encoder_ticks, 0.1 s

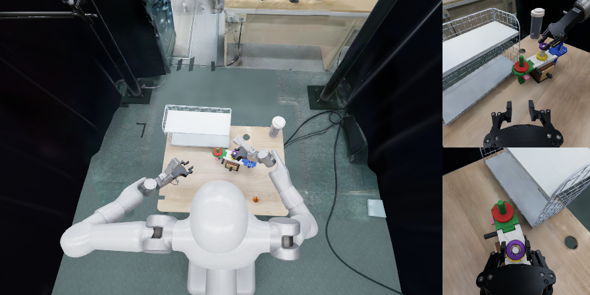R joints 18 31 -30 -97 9 45 40, 463 -64 176, 38 60 -70, 84 -53 1, 35. L joints 8 81 37 -116 -54 -7 -7, 364 195 216, 62 -63 -47, -71 -70 0, 31. Camera -17 -4 1415, 38 2 -92, 3 -100 -1
2256,2401,1701,940,2152,2554,2505,35,2141,2973,2468,733,1430,1965,1972,31

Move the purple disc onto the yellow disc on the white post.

2242,2389,1689,983,2142,2510,2491,0,2141,2973,2468,733,1430,1965,1972,32
